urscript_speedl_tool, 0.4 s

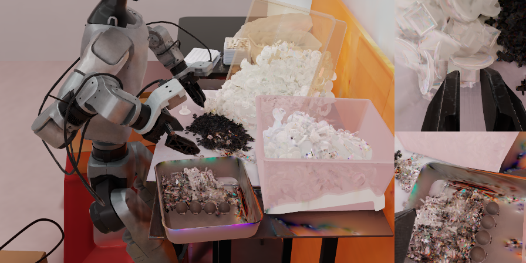R -21 526 935, 74 58 33, 36 6 -93, 82. L 14 682 1414, 56 79 -25, -40 0 -92, 12. Camera 698, 0 48 88, 100 0 0

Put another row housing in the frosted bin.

speedl(in_tool([0.000, 0.000, 0.000, 0.00, 0.00, 0.00]), a=5) # right
rq_move(0) # right
speedl(in_tool([-0.001, -0.001, 0.000, -0.01, 0.00, 0.01]), a=5) # left
rq_move(255) # left
